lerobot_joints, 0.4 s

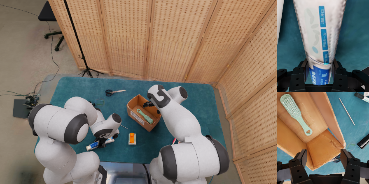R joints -4 -17 11 -155 56 141 79, 424 -132 214, 20 51 -84, -37 83 41, 56. L joints 19 5 -40 -167 39 139 -40, 207 219 26, -24 47 -85, -89 -45 0, 35. Camera -127 -47 1245, 54 -1 -84, 2 -100 2
{"right_j1.pos": -4.1, "right_j2.pos": -16.8, "right_j3.pos": 10.9, "right_j4.pos": -154.9, "right_j5.pos": 56.0, "right_j6.pos": 140.7, "right_j7.pos": 78.9, "right_grip.pos": 66, "left_j1.pos": 19.1, "left_j2.pos": 5.4, "left_j3.pos": -39.8, "left_j4.pos": -167.3, "left_j5.pos": 38.9, "left_j6.pos": 139.3, "left_j7.pos": -39.8, "left_grip.pos": 42}

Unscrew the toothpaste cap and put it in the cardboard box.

{"right_j1.pos": -3.8, "right_j2.pos": -17.0, "right_j3.pos": 10.9, "right_j4.pos": -155.3, "right_j5.pos": 56.9, "right_j6.pos": 140.8, "right_j7.pos": 78.6, "right_grip.pos": 66, "left_j1.pos": 18.6, "left_j2.pos": 2.0, "left_j3.pos": -41.5, "left_j4.pos": -169.5, "left_j5.pos": 34.6, "left_j6.pos": 140.1, "left_j7.pos": -37.5, "left_grip.pos": 0}
